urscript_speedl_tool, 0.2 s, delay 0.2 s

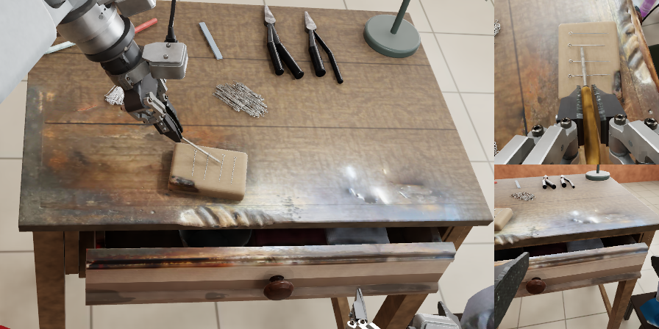R 312 766 484, 4 30 95, 100 1 -5, 100. L 34 787 726, 53 85 0, -2 2 -100, 9. Camera 862, 13 75 65, 99 -17 0

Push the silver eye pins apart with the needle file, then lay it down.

speedl(in_tool([0.000, 0.000, 0.000, 0.00, 0.00, 0.00]), a=5) # right
rq_move(0) # right
speedl(in_tool([-0.017, 0.019, -0.017, 0.24, 0.09, -0.19]), a=5) # left
rq_move(255) # left
